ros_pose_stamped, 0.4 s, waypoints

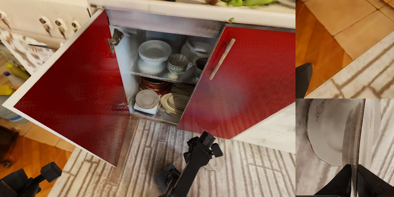R -11 -449 115, -24 -49 -84, -34 -76 54, 3. L 353 232 284, 76 2 -65, 3 -100 0, 86. Camera 61 -107 856, 48 -34 -81, -58 -82 0
right_pose: {position: {x: -0.0106, y: -0.4486, z: 0.1151}, orientation: {x: 0.937, y: -0.204, z: -0.068, w: 0.276}}
right_gripper: {position: 0.0029}
left_pose: {position: {x: 0.3531, y: 0.2318, z: 0.2845}, orientation: {x: -0.907, y: -0.013, z: -0.420, w: 0.003}}
left_gripper: {position: 0.0860}

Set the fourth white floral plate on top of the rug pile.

right_pose: {position: {x: -0.0179, y: -0.4791, z: 0.0636}, orientation: {x: 0.917, y: -0.144, z: -0.065, w: 0.365}}
right_gripper: {position: 0.0000}
left_pose: {position: {x: 0.3531, y: 0.2319, z: 0.2845}, orientation: {x: -0.907, y: -0.013, z: -0.421, w: 0.004}}
